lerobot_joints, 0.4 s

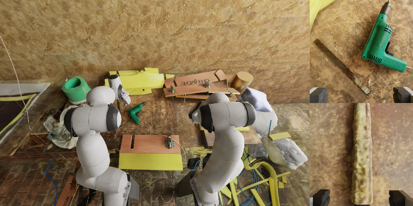R joints 27 18 -34 -148 32 161 11, 422 -399 80, 1 0 -100, -4 -100 0, 70. L joints -14 18 15 -115 -6 133 82, 598 305 213, -1 0 -100, -55 -84 0, 76. Camera -117 35 1091, 62 -2 -79, -4 -100 -1
{"right_j1.pos": 27.3, "right_j2.pos": 18.0, "right_j3.pos": -33.9, "right_j4.pos": -148.1, "right_j5.pos": 32.1, "right_j6.pos": 161.0, "right_j7.pos": 11.2, "right_grip.pos": 89, "left_j1.pos": -14.0, "left_j2.pos": 18.1, "left_j3.pos": 14.6, "left_j4.pos": -115.4, "left_j5.pos": -6.0, "left_j6.pos": 132.5, "left_j7.pos": 82.5, "left_grip.pos": 98}

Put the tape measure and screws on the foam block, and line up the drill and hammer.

{"right_j1.pos": 18.6, "right_j2.pos": 26.4, "right_j3.pos": -24.0, "right_j4.pos": -143.4, "right_j5.pos": 41.5, "right_j6.pos": 164.0, "right_j7.pos": 3.3, "right_grip.pos": 90, "left_j1.pos": -14.0, "left_j2.pos": 18.1, "left_j3.pos": 14.6, "left_j4.pos": -115.4, "left_j5.pos": -6.0, "left_j6.pos": 132.5, "left_j7.pos": 82.5, "left_grip.pos": 100}
